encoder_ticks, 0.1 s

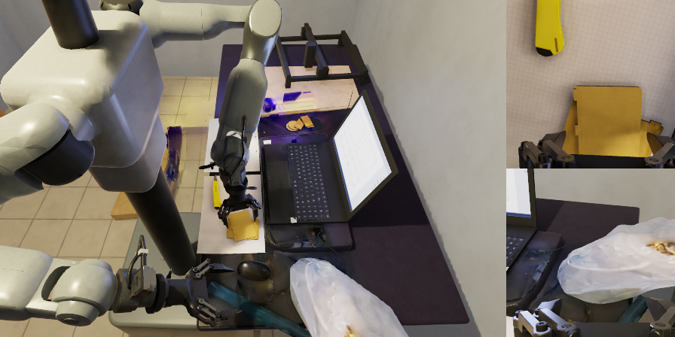R joints 44 -62 -106 138 41 -19 -17, 301 -331 202, 80 22 -56, 27 -96 1, 89. L joints 154 81 -77 -107 72 -30 29, 292 -67 20, 6 -20 -98, 95 31 0, 89. Camera 345 -538 901, -2 62 -78, 100 3 0
2544,1345,844,3623,2517,1832,1851,89,3796,2965,1172,830,2870,1705,2378,89

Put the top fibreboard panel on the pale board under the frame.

2544,1345,844,3623,2517,1832,1851,89,3794,2966,1176,831,2869,1709,2377,89
